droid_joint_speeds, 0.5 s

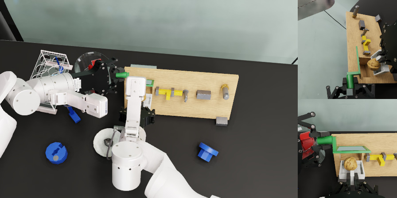R joints 61 6 -82 -71 93 11 -65, 598 50 120, 81 3 -59, 4 -100 0, 7. L joints -58 29 53 -52 6 -26 -37, 656 108 174, 53 -74 -42, -64 -3 -76, 16. Camera 192 -28 1007, 44 6 -90, 13 -99 0

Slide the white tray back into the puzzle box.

[0.01, 0.00, -0.01, 0.06, -0.01, 0.01, 0.10, 1.00, 0.00, 0.00, 0.00, 0.00, 0.00, 0.00, 0.00, 0.82]
